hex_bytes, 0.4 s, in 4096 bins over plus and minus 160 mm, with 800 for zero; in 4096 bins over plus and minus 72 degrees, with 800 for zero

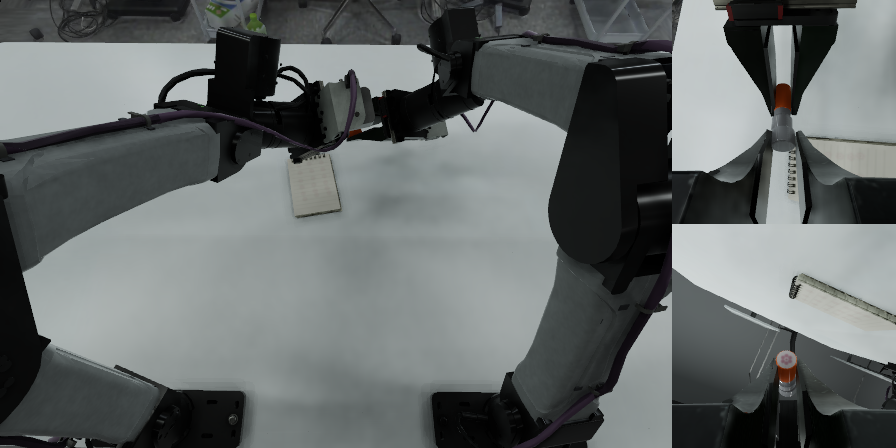R 29 469 374, -68 71 16, 21 40 -89, 14. L -6 444 353, 74 52 42, 20 42 -88, 18. Camera 555, -1 92 40, 100 1 0

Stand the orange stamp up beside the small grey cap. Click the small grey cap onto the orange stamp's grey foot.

80880B805800800800FFF8048037F8800800800FFF
